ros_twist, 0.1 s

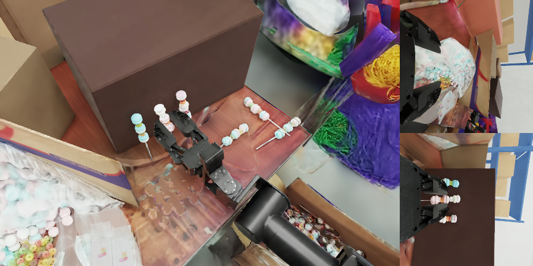R 557 -147 135, 95 31 2, 31 -95 6, 26. L 263 434 265, 75 -32 -58, -40 -92 0, 82. Camera 142 -48 853, 43 -21 -88, -36 -93 4

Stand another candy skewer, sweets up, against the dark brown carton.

right_twist: {linear: {x: 0.022, y: -0.012, z: -0.008}, angular: {x: 0.10, y: -0.07, z: -0.27}}
right_gripper: {position: 0.024}
left_twist: {linear: {x: 0.000, y: 0.000, z: 0.000}, angular: {x: 0.00, y: 0.00, z: 0.00}}
left_gripper: {position: 0.082}
